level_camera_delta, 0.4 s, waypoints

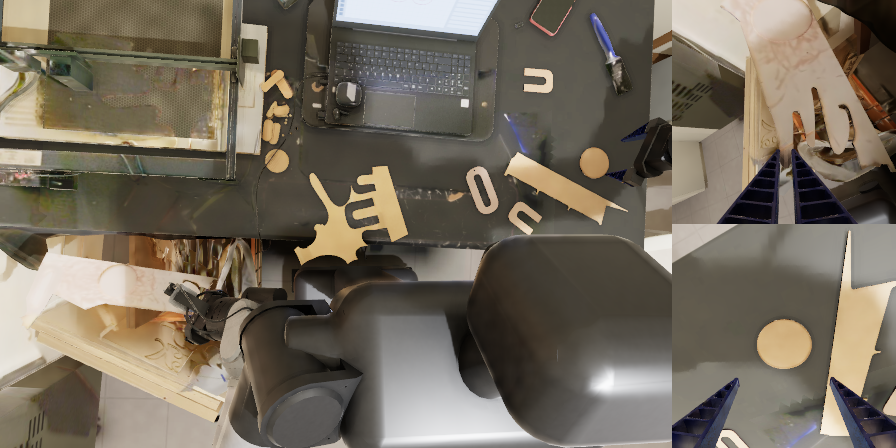R 758 909 166, 0 100 0, -44 0 -90, 91. L -254 971 -198, -69 72 -4, 42 44 79, 14. Camera 992, 9 100 1, 100 -9 0

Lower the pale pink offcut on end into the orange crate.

R500500500500500500501 L529577453443549490486
